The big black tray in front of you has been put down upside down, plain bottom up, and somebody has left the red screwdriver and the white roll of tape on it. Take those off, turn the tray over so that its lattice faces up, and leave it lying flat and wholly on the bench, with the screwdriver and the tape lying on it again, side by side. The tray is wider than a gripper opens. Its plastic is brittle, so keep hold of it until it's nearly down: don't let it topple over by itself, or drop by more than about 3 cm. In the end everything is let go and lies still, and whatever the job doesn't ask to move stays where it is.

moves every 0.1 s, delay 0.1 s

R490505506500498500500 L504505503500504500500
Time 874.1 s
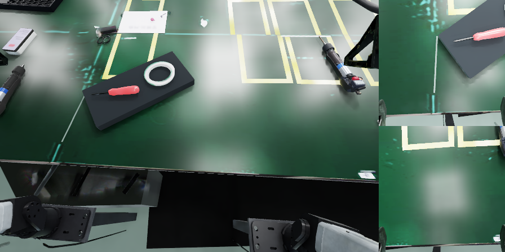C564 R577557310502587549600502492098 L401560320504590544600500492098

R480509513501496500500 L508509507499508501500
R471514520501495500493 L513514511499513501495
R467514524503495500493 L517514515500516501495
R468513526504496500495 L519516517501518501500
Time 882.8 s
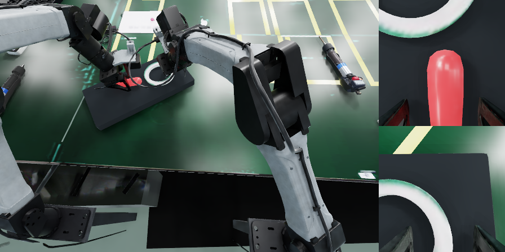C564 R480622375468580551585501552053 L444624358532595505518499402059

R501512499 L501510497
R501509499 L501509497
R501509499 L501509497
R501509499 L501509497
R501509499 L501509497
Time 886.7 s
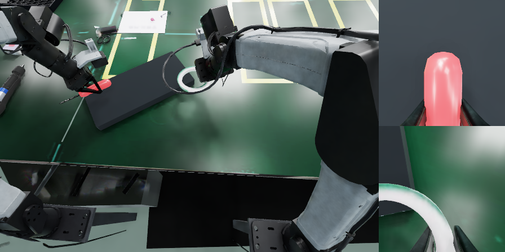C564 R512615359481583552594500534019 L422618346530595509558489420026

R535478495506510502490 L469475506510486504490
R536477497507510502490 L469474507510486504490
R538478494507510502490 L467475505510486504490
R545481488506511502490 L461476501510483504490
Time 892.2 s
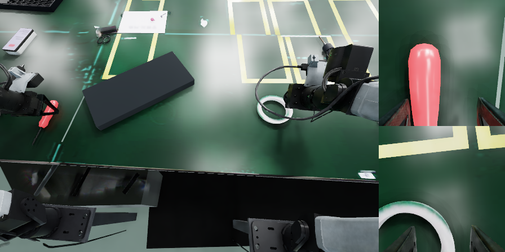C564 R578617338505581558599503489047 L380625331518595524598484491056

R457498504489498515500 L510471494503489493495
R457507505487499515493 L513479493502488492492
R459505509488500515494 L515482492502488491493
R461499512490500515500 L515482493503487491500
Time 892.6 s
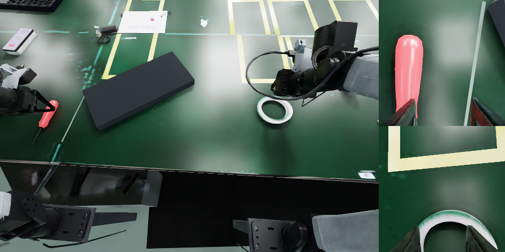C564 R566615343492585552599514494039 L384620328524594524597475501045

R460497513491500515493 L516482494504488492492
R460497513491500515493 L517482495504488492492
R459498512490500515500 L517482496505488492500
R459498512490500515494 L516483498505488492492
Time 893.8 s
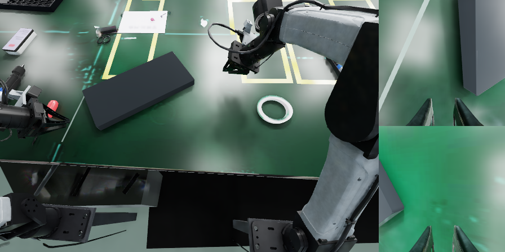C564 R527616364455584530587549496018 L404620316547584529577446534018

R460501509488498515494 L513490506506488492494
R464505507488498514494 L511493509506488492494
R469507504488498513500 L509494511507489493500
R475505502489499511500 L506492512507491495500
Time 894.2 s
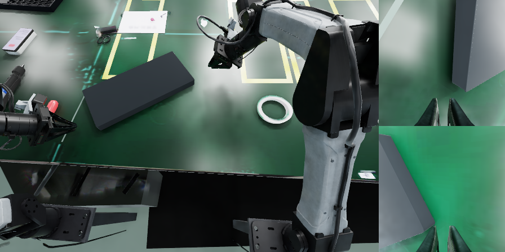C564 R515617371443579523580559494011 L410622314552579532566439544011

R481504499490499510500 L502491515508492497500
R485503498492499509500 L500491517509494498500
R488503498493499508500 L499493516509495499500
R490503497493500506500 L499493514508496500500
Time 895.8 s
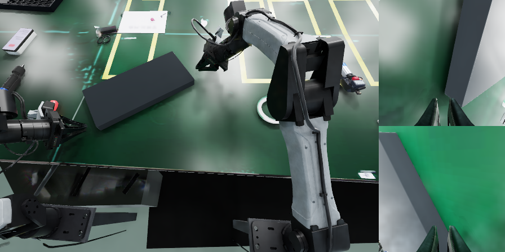C564 R505624374431571513571570490011 L415626316557573539552432551011

R499497496497500501500 L495490510506500503500
R499497496497500501500 L495490510506500503500
R499498496497500501500 L495490510506500503500
R499499495497500501500 L495490510507500503500
R499499495497500501500 L495490510507500503500
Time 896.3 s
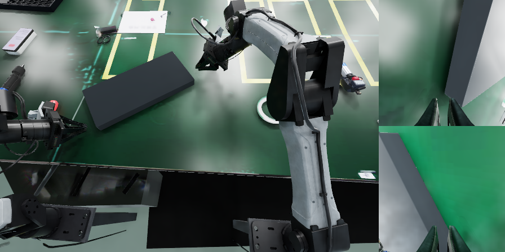C564 R505623374431571513570570490011 L415626316557572539552432551011

R499499495497500501500 L495490510507500503500
R499499495497500501500 L495490509506500503500
R499499495497500501500 L495490509506499504500
R499499495497500501500 L495491508506499503500
R499499496497500501500 L495491508506500503500
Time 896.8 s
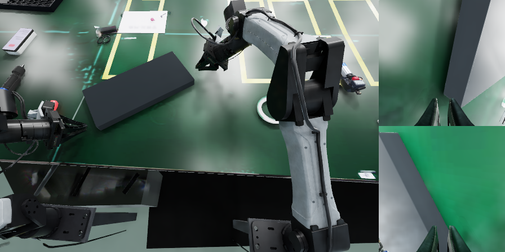C564 R505623374431571513570570489011 L415626316557572540552431551011

R499499497 L495493507505499503500
R499499498 L496493507504500503500
L496493507504500503500
L496493506504499503500
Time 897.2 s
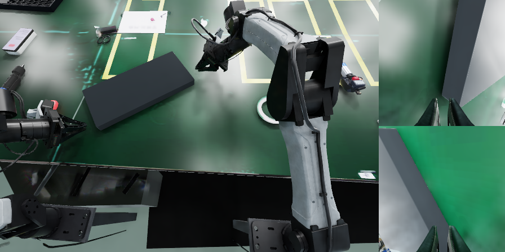C564 R505623373431571511570570488011 L414626317556572541552431550011

L496493506504499503500
L496493506504499503500
L496493506504499503500
L496493506504499503500
L496494506503500502500
L496497504
L497499503
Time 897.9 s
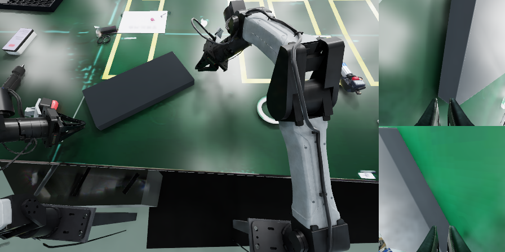C564 R505623373430571511570571488011 L414624317556571543553430548011

L497499503
L497499503
R499508499 L497503508503499503500
R497515498 L497508512505499505500
R495519497 L499512512504499504500
R494520496 L501517507501499503500
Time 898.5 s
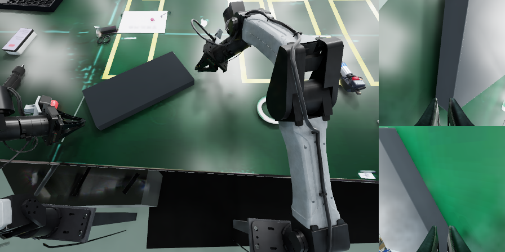C564 R505625373430571511570570487011 L414624320554571546554429545011

R495515498 L501518504
R497512500 L500516502
R500511502 L499514501
R502510503 L498514499
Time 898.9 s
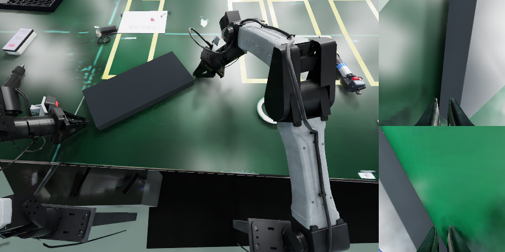C564 R503629372430571510570571487011 L415627321553571546555429544011

R503512502 L497515498
R504515501 L497515497
R506517501 L496514496
R508519501 L495514495
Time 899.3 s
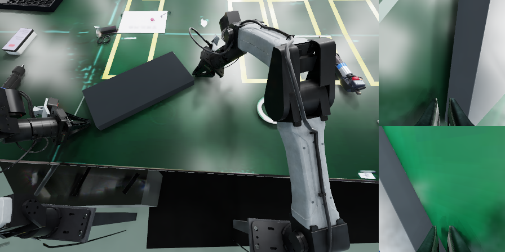C564 R502629373429570511569572489011 L414630322553571547555429545011

R508519500 L495512496
R508519499 L496510496
R508519498499501497500 L496509496
R509519498499501497500 L497509495
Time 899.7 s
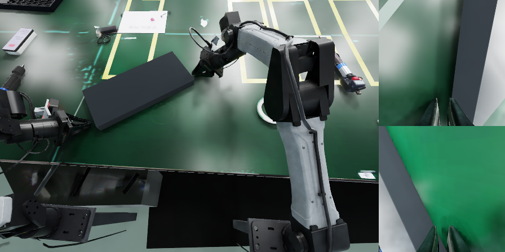C564 R502629373428568511568573490011 L414631322553570547555429544011

R509519498498501497500 L497509495
R509519498498502496500 L497509495
R509519497498501496500 L497509495
R509519497498501496500 L497509495
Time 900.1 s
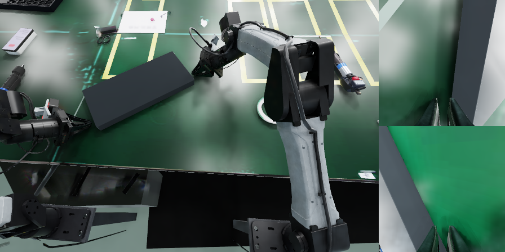C564 R501629373427568512567574490011 L414631322553570547555429544011

R510519497498502496500 L497509495
R509520497498501496500 L498508495497499501500
R509519497498501496500 L498508494497499502500
R510519497497502495500 L498508494496499502500
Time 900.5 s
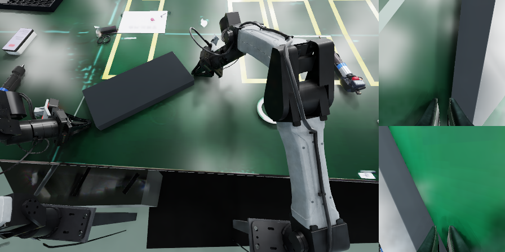C564 R501629373427567512567574491011 L414631322554569548555428542010

R510519497497502495500 L498508494496499502500
R510519497497502495500 L498508494496499502500
R510519497498502495500 L498508494496499502500
R510519497498502495500 L498508494496499502500
R509519497497501495500 L498508494496499502500
R509518496497502495500 L498508494496499502500
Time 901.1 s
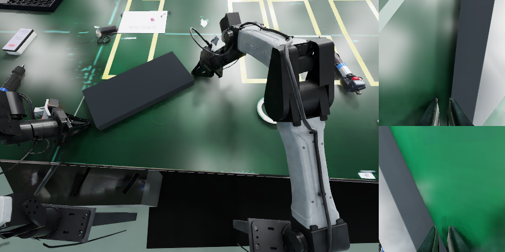C564 R501629373426567512566575491011 L414631322554569548555428542010

R509518497497502495500 L498508494496499502500
R507512495497501495500 L500502495496499502500
R505505494497502495500 L502496496496499502500
R501505492497502495500 L506496499496499502500
R498506489497502495500 L510497502496498501500
R492506485497501496500 L513495506498500499500
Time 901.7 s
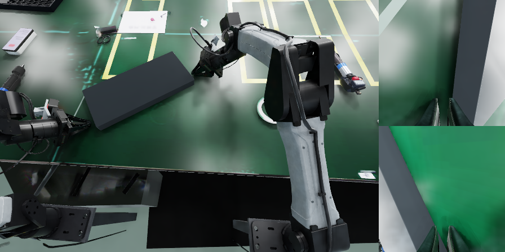C564 R501629373426566512566575490011 L414631322553571547556429543010

R486505480496499497500 L514493508
R480503477494496499500 L512490508501501497500
R480503475493495500500 L511488508503502496500
R480502474492495501500 L509486509505502495500
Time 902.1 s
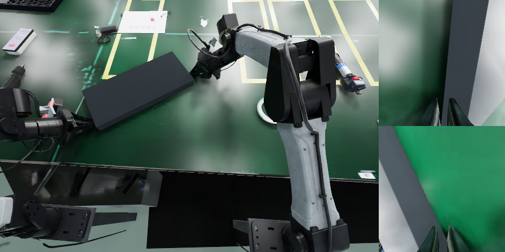C564 R499629372426567512566575490011 L417631322553571546556430544010

R477502472492494501500 L510484510506503494500
R475501469491493502500 L511483510506503494500
R473501467490492503500 L512482511507504494500
R471501466490492503500 L513481511507504493500
R469500464489491504500 L514480512508505493500
R467500462489491504500 L515479512508505492500
R465499460489490505500 L516478512508506492500
R466500460489490505500 L516478512509506492500
R466499461489490505500 L515478512508506492500
R466500461489490505500 L516478512508505492500
R466499461489490505500 L516478512508505492500
R466499461489490505500 L515478512508505492500
R466499461489490505500 L516478512509506492500
R466499461489490505500 L516478512509506492500
R466500461489490505500 L515478512509506492500
R466499461489490505500 L515478512508506492500
R466499461489490505500 L516478512509506492500
R466499461489490505500 L516478512509506492500
R466499461489490505500 L516478512509506492500
R466499461489490505500 L515478512509506492500
R466499461489490505500 L515478512509506492500
R465489464490490505500 L514471516510506492500
R463479468491490505500 L513464520512506493500
R466475466491491506500 L514461520511507492500
R467472464493491507500 L515458520512507492500
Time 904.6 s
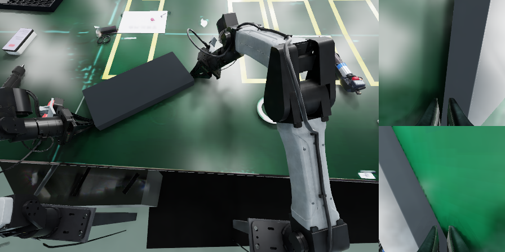C564 R499629371427568511567573489010 L417630322553572545556430545010

R473472458494491509500 L518460518511509492500
R478467453495491509500 L521462517511511491500
R484465447495491510500 L526464518511514491500
R487465447497491511500 L530465518512517490500
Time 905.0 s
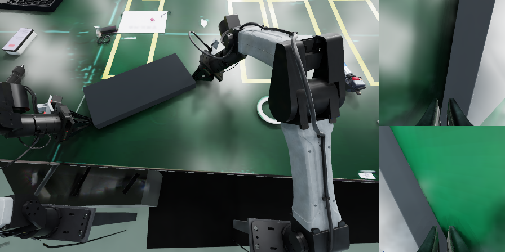C564 R502629367429569510568572485010 L417628323553573543556432547010

R489464447500491512500 L536468516511520488500
R490462448503491513500 L540471514510521487500
R490461447504491514500 L544471511509523485500
R491461449506491515500 L548470510509524484500
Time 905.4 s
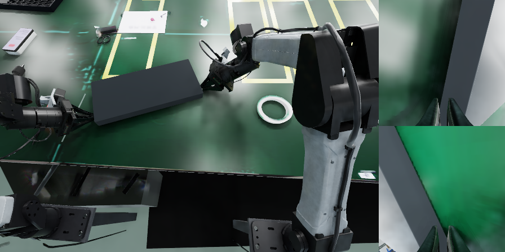C564 R510629355429570509568571480010 L419627326555574539561432541009

R490461452507491515500 L551469508508524482500
R490460454508491516500 L554468506507524481500
R490461458509492516500 L555469504505524480500
R488462462510492516500 L554470502504523480500
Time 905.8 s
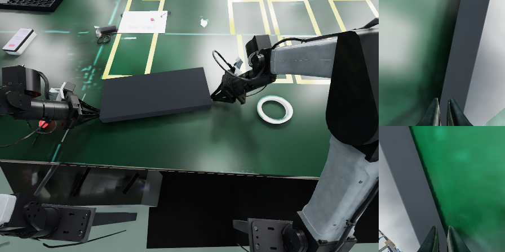C564 R518628342430570512567571479010 L423627330559574533567433532009

R482463471509491515500 L549471499503520480500
R480463476510491515500 L547471495502519480500
R479464479510491515500 L547472494501518480500
R481465478509491515500 L548473493501518479500
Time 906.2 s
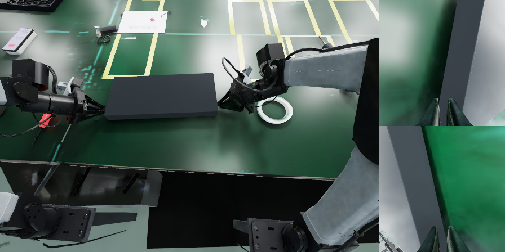C564 R523627335430570515567571479010 L427627332562573528569432526009

R479465483509491515500 L546473492501516479500
R477465485509490515500 L544473491500515480500
R476464486510490515500 L543473491500514480500
R477464486510491515500 L544473491500515480500
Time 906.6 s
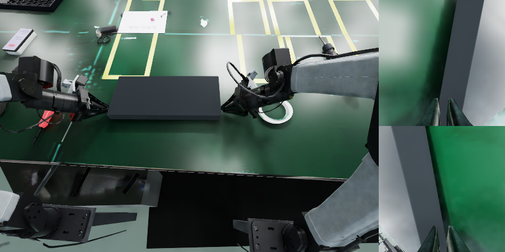C564 R525626332430570516567572479010 L430627333564573525570432522009

R478464486509491515500 L544473491500515480500
R476465489509491515500 L542474490499514480500
R475465490509491515500 L541474489499513480500
R476465489509491515500 L541474488499513480500
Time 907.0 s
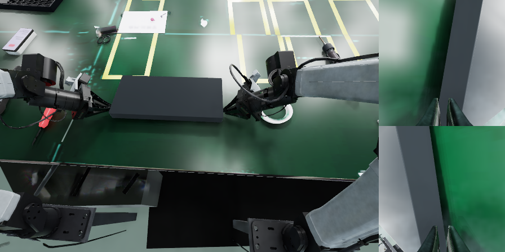C564 R526626329430570517567572479010 L431626334565573524570431520009

R475465490509491515500 L541474488499513480500
R475465492509490515500 L540474488499513480500
R473466494509490515500 L539474488499512481500
R473466495509490515500 L539474488499512481500
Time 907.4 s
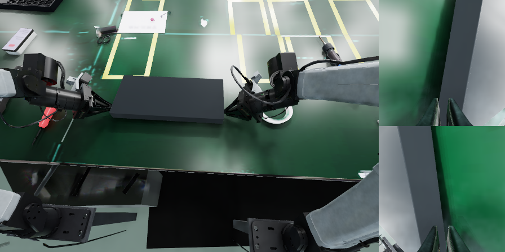C564 R527626328431570518567572479010 L432626334565572523570431519009

R473466495509490515500 L539474488499512481500
R473466495509490515500 L538474488499512481500
R473466495509491515500 L538474488499512481500
R473466494508491515500 L538474488499512481500
R472454489513490515500 L538462480504512480500
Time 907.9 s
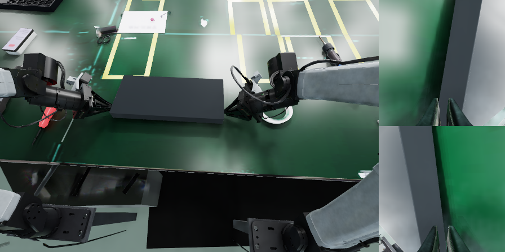C564 R527626328431570518567572479010 L432626334565572523570431519009

R472443483519490515500 L538450472509512479500
R472433477526489514500 L537440465516513479500
R472439485524489514500 L537446469513513479500
R471440487527488514500 L535448470515514479500
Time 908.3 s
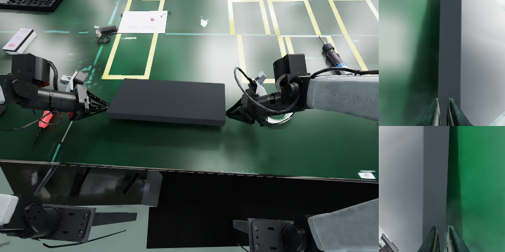C564 R527620323431568524567573485010 L432620331566569530570429511009

R471440484530488513500 L533448468517515479500
R471434476533487512500 L532442461521516479500
R471429481534487512500 L532437466522516480500
R471432488532486512500 L531439472520517481500
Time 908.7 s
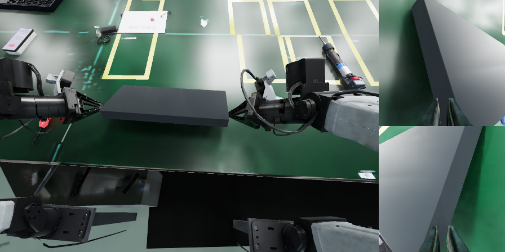C564 R527610317431563535567574499010 L432611326566562541569428498009

R471438489528486511500 L531445473516518482500
R471442487526486510500 L531450471514518482500
R472439490516486510500 L532447474505518482500
R472437494506486511500 L533443478495518483500
